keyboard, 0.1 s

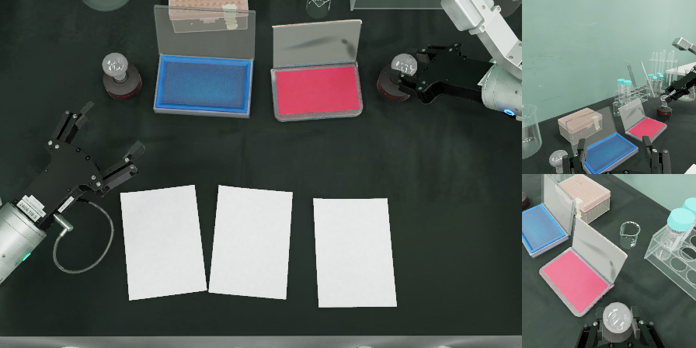R 202 776 402, -60 62 51, 64 -1 77, 34. L -173 705 277, 64 -1 77, 76 -6 -64, 70. Camera 859, 1 95 31, 100 -1 0

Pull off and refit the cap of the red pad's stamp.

R> f3 x34 L> a4 w1
